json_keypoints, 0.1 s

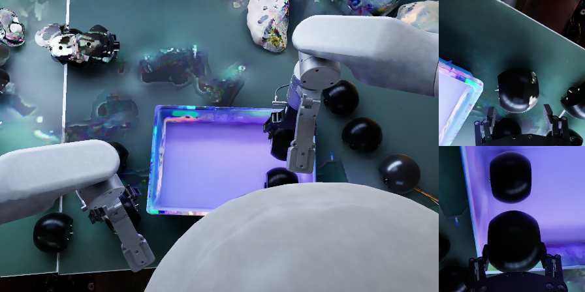R 350 -116 118, -17 2 -99, 11 99 0, 68. L 218 251 88, -6 11 -99, -49 86 13, 70. Camera 110 44 899, 27 -1 -96, -5 -100 0
{"right": {"points": [370.7, -118.7, 236.1, 345.6, -159.7, 117.7, 355.1, -72.3, 118.1]}, "left": {"points": [225.2, 237.9, 207.0, 195.5, 290.0, 93.7, 240.0, 212.5, 82.3]}}

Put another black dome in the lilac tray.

{"right": {"points": [373.4, -115.2, 234.3, 350.5, -136.3, 116.0, 354.8, -89.5, 116.2]}, "left": {"points": [226.7, 238.7, 203.3, 195.3, 292.9, 91.3, 240.1, 215.3, 77.9]}}
